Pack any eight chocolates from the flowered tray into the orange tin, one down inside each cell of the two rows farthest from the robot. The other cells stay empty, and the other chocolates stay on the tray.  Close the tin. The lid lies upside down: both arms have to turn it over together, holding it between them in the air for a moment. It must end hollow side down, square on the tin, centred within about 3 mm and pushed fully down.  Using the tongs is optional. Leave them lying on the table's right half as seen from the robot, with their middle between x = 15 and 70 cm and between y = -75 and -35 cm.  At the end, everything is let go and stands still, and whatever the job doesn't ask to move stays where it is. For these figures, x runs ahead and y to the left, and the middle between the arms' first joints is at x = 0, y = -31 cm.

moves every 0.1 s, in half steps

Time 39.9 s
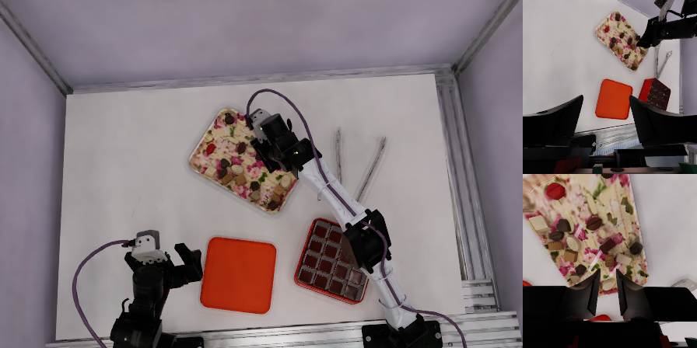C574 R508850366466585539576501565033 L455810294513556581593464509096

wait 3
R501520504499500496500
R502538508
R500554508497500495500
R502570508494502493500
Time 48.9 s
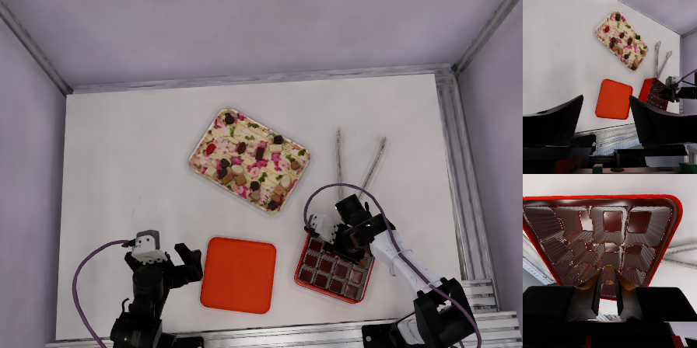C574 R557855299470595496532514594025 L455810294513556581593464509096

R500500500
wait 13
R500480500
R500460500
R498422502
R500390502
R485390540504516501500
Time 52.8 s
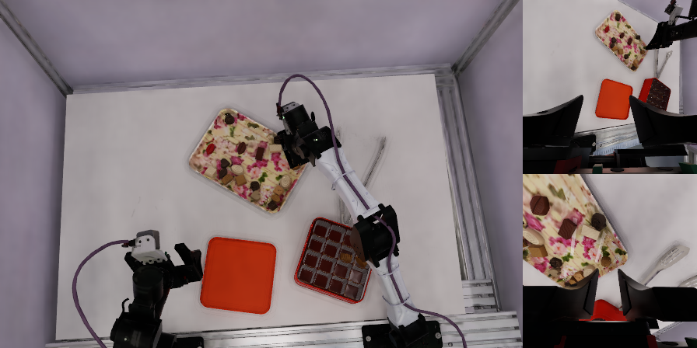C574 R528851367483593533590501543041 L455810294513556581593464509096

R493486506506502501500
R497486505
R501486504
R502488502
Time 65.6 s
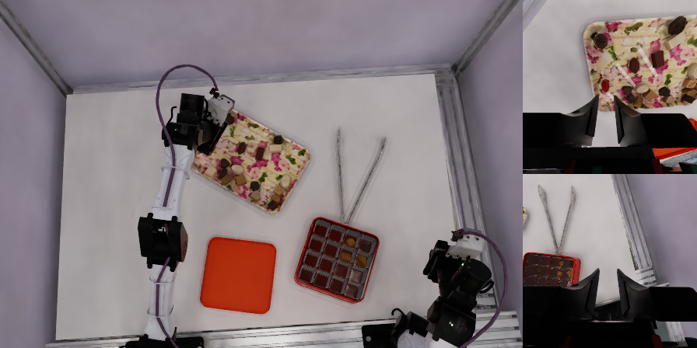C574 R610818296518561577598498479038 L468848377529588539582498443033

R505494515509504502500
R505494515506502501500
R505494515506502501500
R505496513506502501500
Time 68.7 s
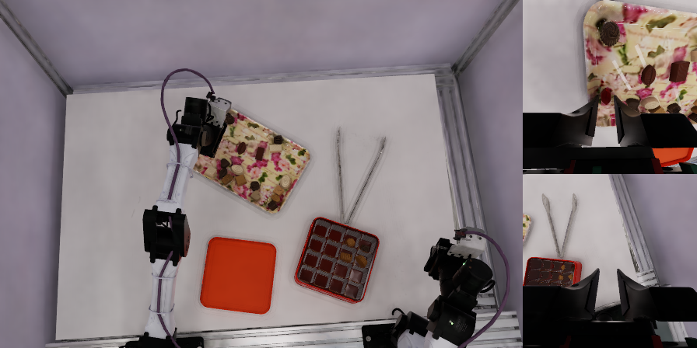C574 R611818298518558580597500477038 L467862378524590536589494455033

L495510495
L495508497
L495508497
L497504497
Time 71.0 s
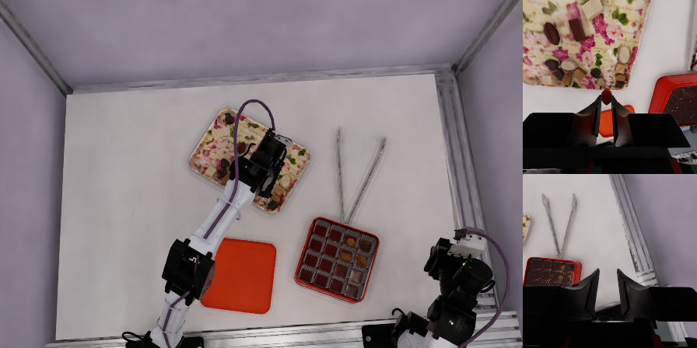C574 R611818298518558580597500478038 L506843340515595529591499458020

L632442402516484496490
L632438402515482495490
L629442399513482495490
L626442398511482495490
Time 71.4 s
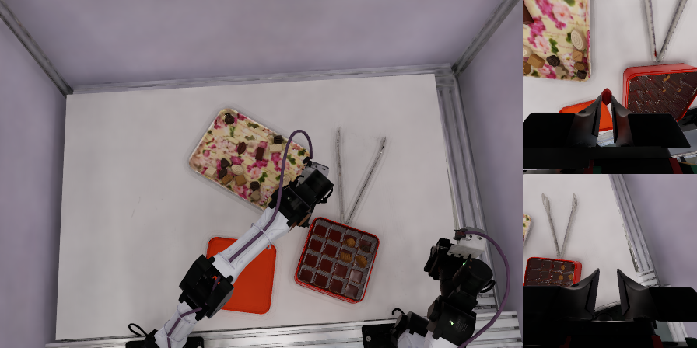C574 R611818298518558580597500478038 L526841324514594531591500459020

L627450399508482498490
L607492412504482501490
L583532422499482506490
L534554449498484511490
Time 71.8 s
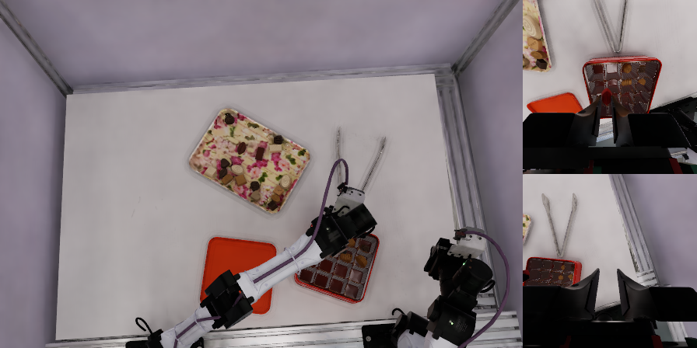C574 R611818298518558580597500478038 L548840306514593533592500462020

L512548481501486506490
L503518505506490501490
L500498516510492498490
L506478519511494493490
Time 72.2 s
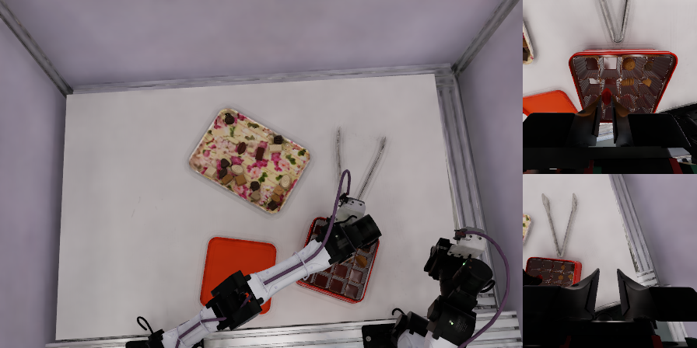C574 R611818298518558580597500478038 L548847302509594531593503465020

L506476519511496493490
L504476516509496496490
L501476514509496496490
L503476512507496496490
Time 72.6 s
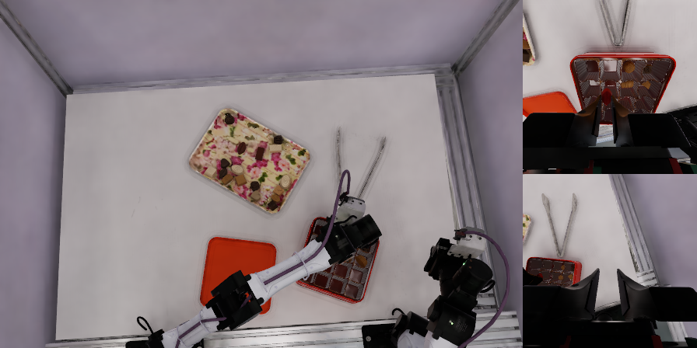C574 R611818298518558580597500478038 L548847304509594534594503466020

L502476510505498495490
L504478507503500495490
L503478505
L503478505
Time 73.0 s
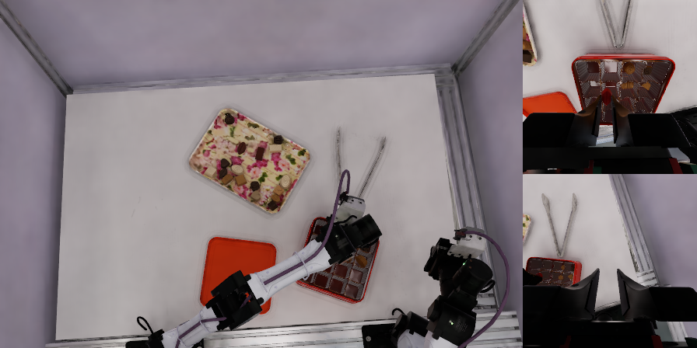C574 R611818298518558580597500478038 L548847304509593535594503467020

L503480505
L503482503
L502486500
L500492498
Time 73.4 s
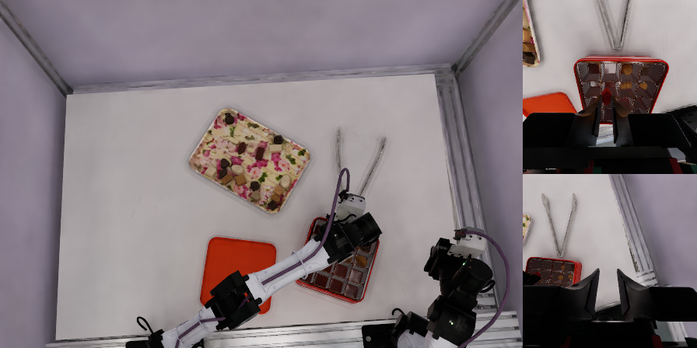C574 R611818298518558580597500478038 L549844305511593536594502467020

hold
L499504496
L499506496
L499506496
L499506496
L499506496
L499506496
L500506498
L500506498
L499506496
L508506490495500497490
L517506484490500492490
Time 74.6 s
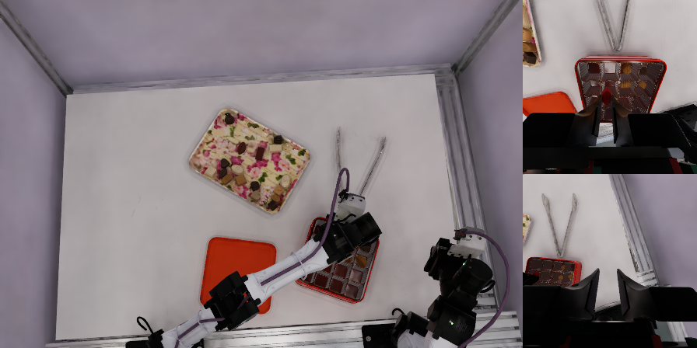C574 R611818298518558580597500478038 L549843305512593536594501467020

L517516484490500494490
L514524489491498496490
L511536493492498500490
L509548496492498502490
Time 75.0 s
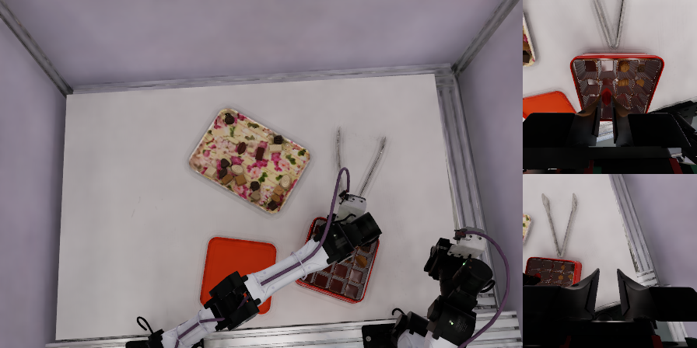C574 R611818298518558580597500478038 L550844304513593533594498466020

L507558496493498506490
L507568496492498508490
L507566496494498508490
L508558498493496506490
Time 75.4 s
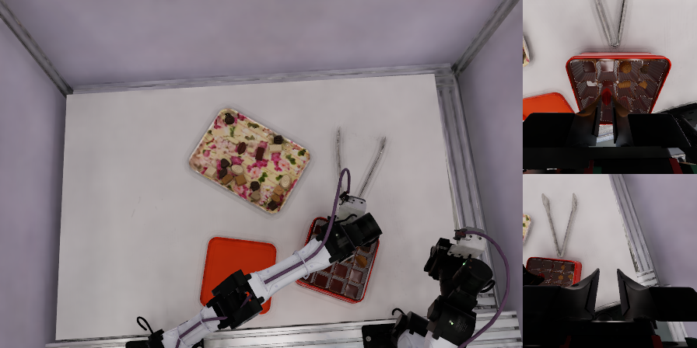C574 R611818298518558580597500478038 L550847303511594531594500466020

L508540498494496501514
L508534500496496501505
L510532498
L510532498496498501495
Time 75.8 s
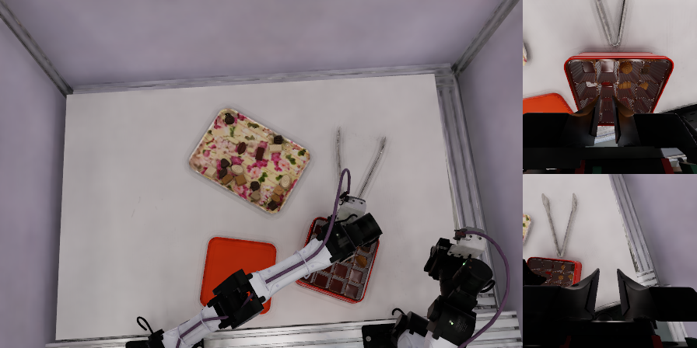C574 R611818298518558580597500478038 L550849303511595531594500466026

L508530498
L504524499
L504510499
L502478500503498495500
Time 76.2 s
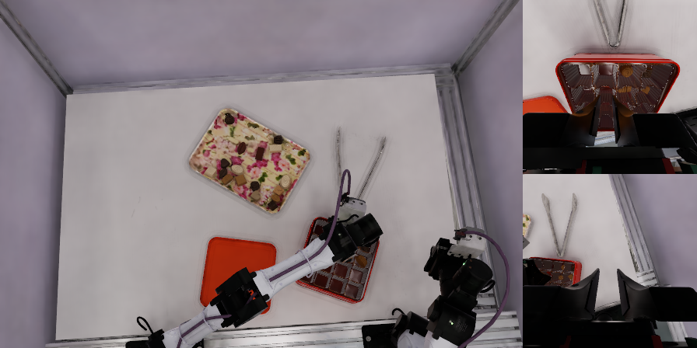C574 R611818298518558580597500478038 L551853303510595529594500467025

L500454500504498491500
L491416512509498486500
L481378523514498478500
L450374567516500482500
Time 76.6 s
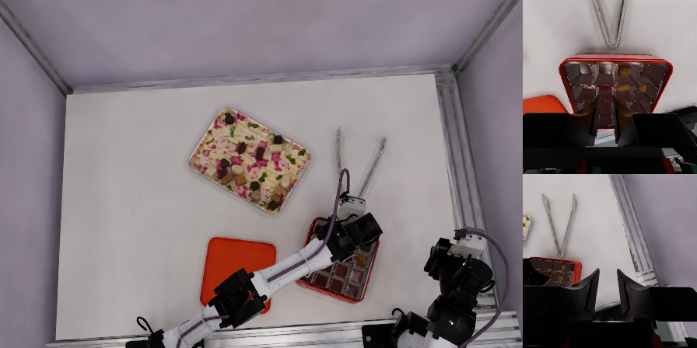C574 R611818298518558580597500478038 L551848304513594531595497468025

L419384613519498485500
L394422647519498492511
L380462658518500500511
L384488649517506504509
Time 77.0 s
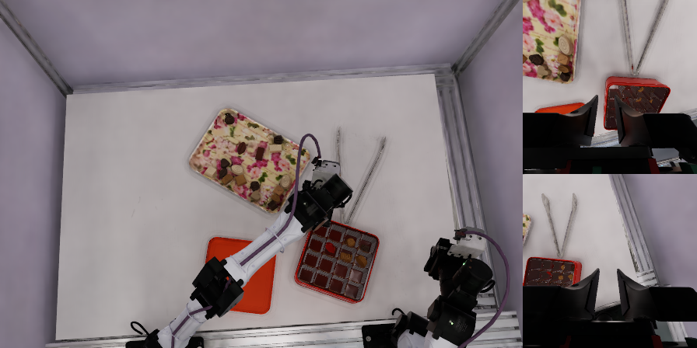C574 R611818298518558580597500478038 L535839327515591539597495475035

L396492638517510504500
L405490641519512502500
L407498642519512502500
L410508647519512502500
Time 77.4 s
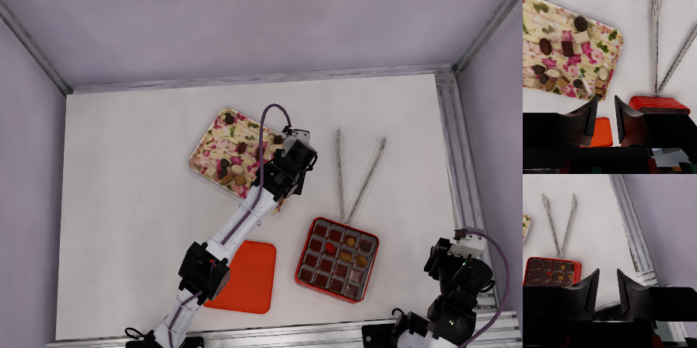C574 R611818298518558580597500478038 L519839349514588545597496476035

L405516653517510504500
L416530636515510505500
L428538615513510505500
L456546567508512506500
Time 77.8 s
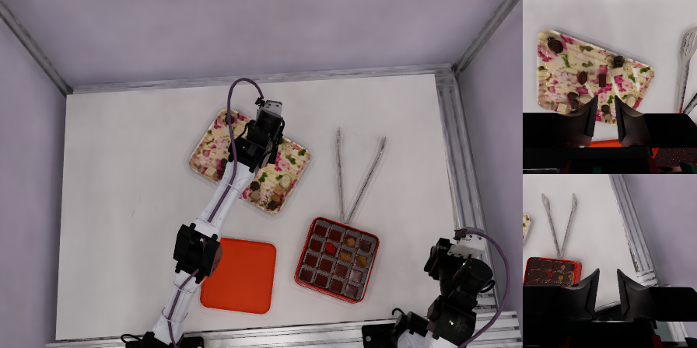C574 R611818298518558580597500478038 L503845370512586550598499479035

L480546539507512505500
L504524518507512503500
L512508508506512501500
L510494506506510499500
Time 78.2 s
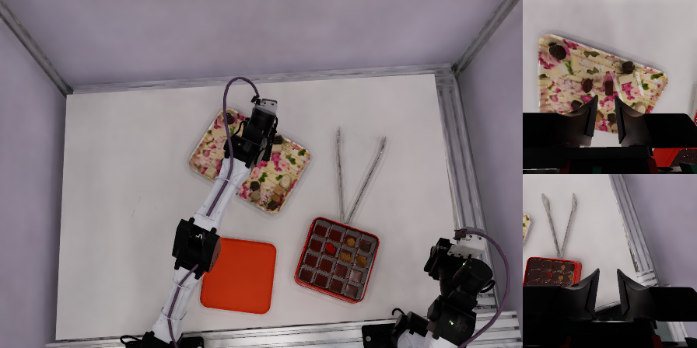C574 R611818298518558580597500478038 L501850373512585551597500477035

L509494504506508501500
L506496501504508501500
L504496499502506502500
L503492497502506502500
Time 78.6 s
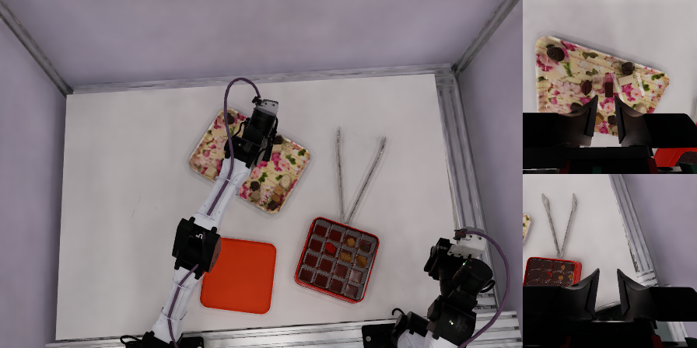C574 R611818298518558580597500478038 L501852374513585551597501475035

L504484501
L504484499
L504484499
L504486499
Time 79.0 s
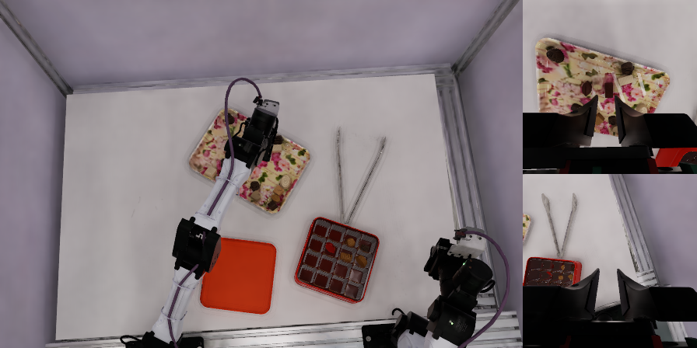C574 R611818298518558580597500478038 L501852374513585551596501473035

L504486499
L502486500
L500486500
L500486500
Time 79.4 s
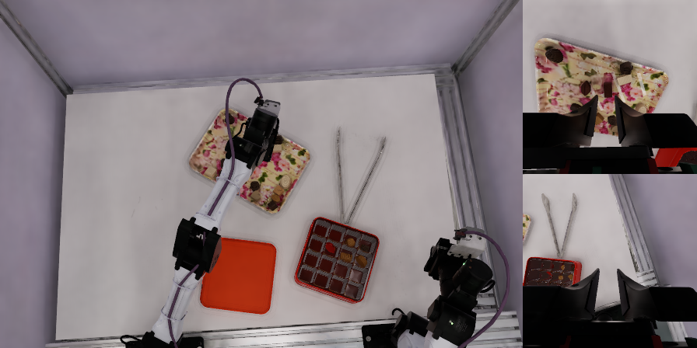C574 R611818298518558580597500478038 L502851374513585551596501473035

L498488500
L498492500
hold
L500504500
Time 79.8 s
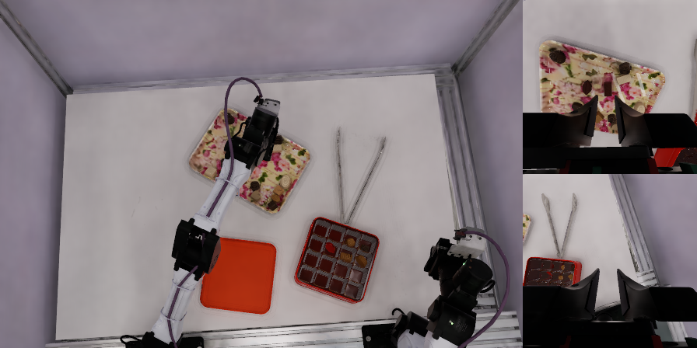C574 R611818298518558580597500478038 L502849374514584552596501473035

L500506500
L498506500
L500506500
L500506500
L500506500
L500504500
L505510497497498495500
L511512495494496491500
L511526495492496492500
L507538496491496496500
L505554497490498500500
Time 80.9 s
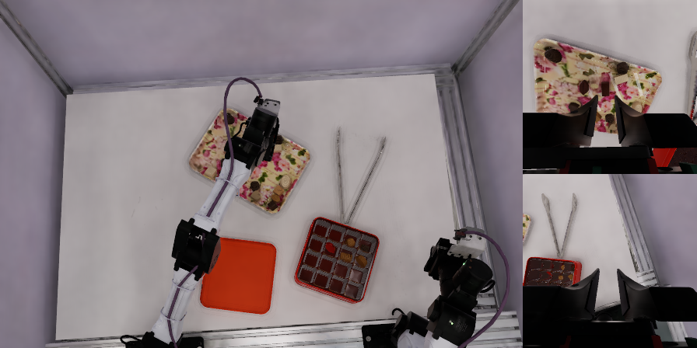C574 R611818298518558579597500478038 L503850373516584551596498473035

L502572500488498503500
L502582500488498503500
L502586500488498503500
L502576500490498502500
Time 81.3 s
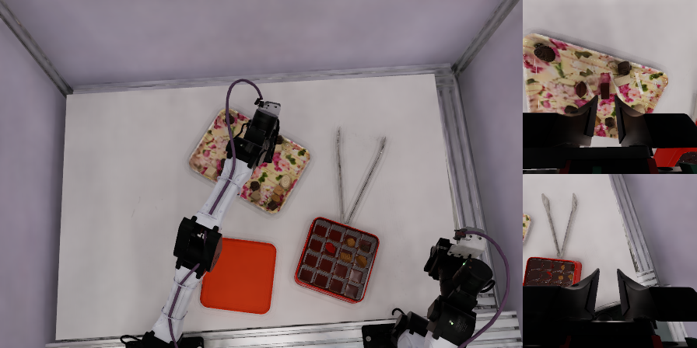C574 R611818298518558579597500478038 L503855373515586549596498473035

L502566500490498502500
L500560498492498502500
L499558496490498502500
L500548498492498502500
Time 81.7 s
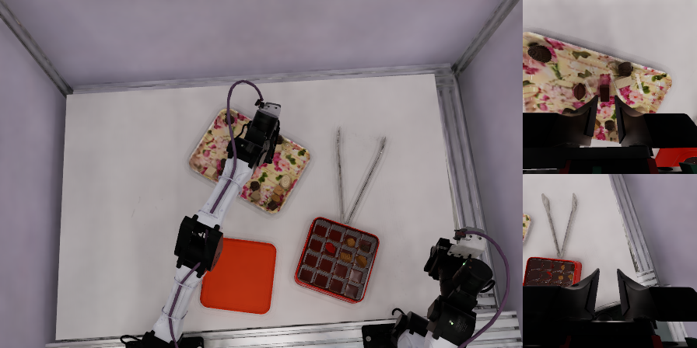C574 R611818298518558579597500478038 L503857373515586549596498473035

L499546496492498502500
L499546496492498502500
L500544498492498502500
L500540498494498501500
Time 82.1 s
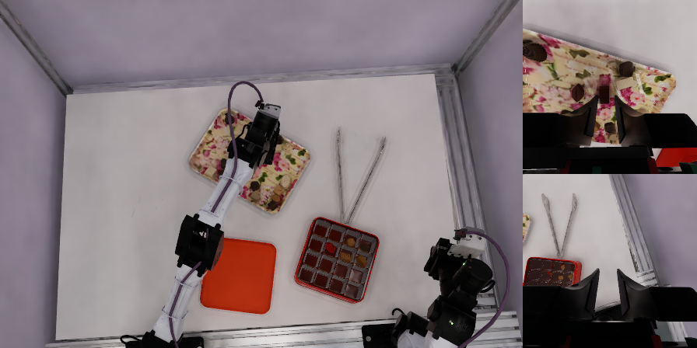C574 R611818298518558579597500478038 L503861373514587547597498474035

L500526498
L500506500
L500506498
L498506498
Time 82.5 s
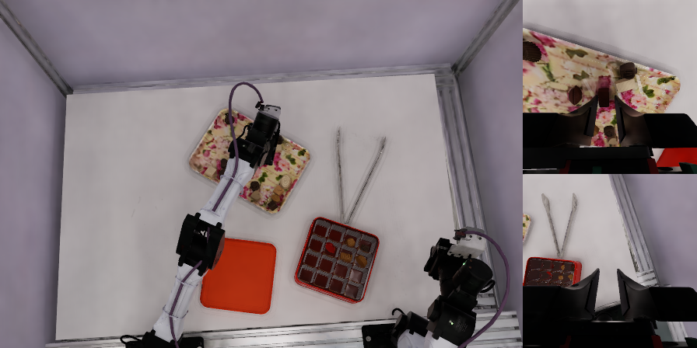C574 R611818298518558579597500478038 L504862373514587547597498474035

L497506497
L497506497
L497506497
L497506495
L496506493
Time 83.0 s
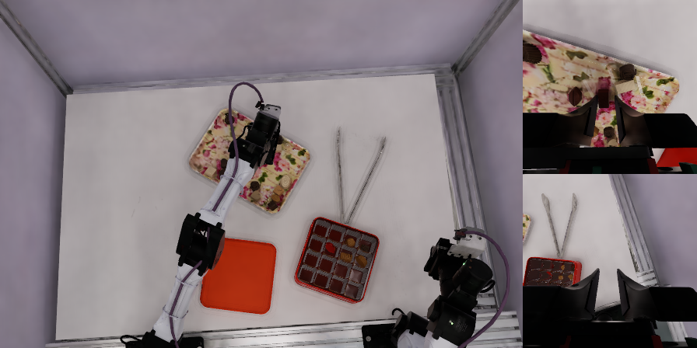C574 R611818298518558579597500478038 L504862374515587548597498474036

L496504493496500501472
L496502493496500501472
L496502493496500501480
L498502492496500501488
